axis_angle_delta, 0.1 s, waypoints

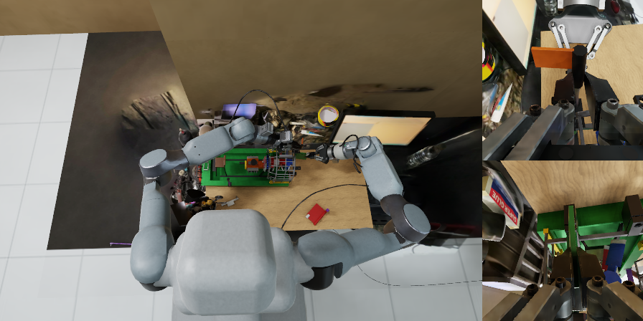R 439 -340 259, 12 69 -71, -98 17 0, 5. L 448 -287 371, -8 -86 -50, -100 9 1, 10. Camera 60 -28 1460, 29 0 -96, -3 -100 -1

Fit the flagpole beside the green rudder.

right position: 0.0 0.1 0.0; gripper: 0.0
left position: 0.0 0.0 -0.7; rotation: -0.44 0.90 -0.09 0.3; gripper: 0.0
